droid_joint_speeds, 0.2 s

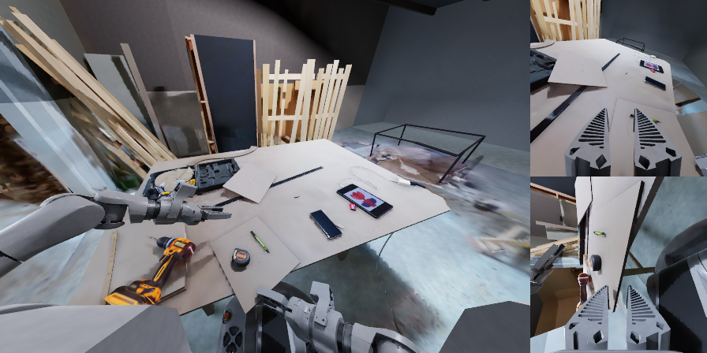R joints -126 -15 0 -133 84 -46 -10, 79 34 7, 46 73 -50, -27 -42 -87, 43. L joints 102 66 -24 -122 -61 40 -31, 324 203 147, 49 -65 -58, -68 -70 21, 59. Base. Camera -114 28 612, 84 0 -55, 0 -100 -1

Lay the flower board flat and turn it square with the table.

[0.06, 0.03, -0.05, 0.02, -0.01, 0.01, -0.06, 0.64, 0.00, 0.00, 0.00, 0.00, 0.00, 0.00, 0.00, 0.51, 0.000, 0.000, 0.00]
